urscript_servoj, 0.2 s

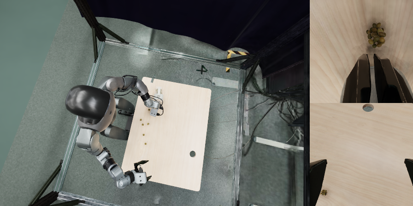R joints -23 -25 -32 -13 -17 53 75, 305 -261 221, 72 36 -60, 40 -91 -7, 82. L joints -54 32 -74 30 21 40 -55, 261 169 19, 3 21 -98, -99 12 0, 6. Camera 290 -25 1043, -5 19 -98, 97 23 0
servoj([-0.4019, -0.4328, -0.5651, -0.2237, -0.3015, 0.9214, 1.3060]) # right
rq_move(0) # right
servoj([-0.9345, 0.5569, -1.2858, 0.5205, 0.3685, 0.7060, -0.9676]) # left
rq_move(236) # left

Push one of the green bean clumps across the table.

servoj([-0.9233, 0.5265, -1.2827, 0.5900, 0.3581, 0.6601, -0.9408]) # left
rq_move(239) # left
